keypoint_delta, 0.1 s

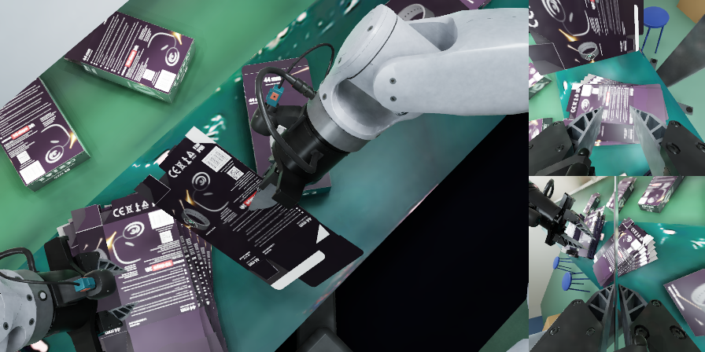R -10 802 174, -55 73 -40, 22 59 78, 4. L -174 845 74, 46 86 21, 36 4 -93, 39. Camera 983, 0 97 25, 100 0 0

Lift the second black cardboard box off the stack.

R538490522526527515520516512 L520501496524485512517483519
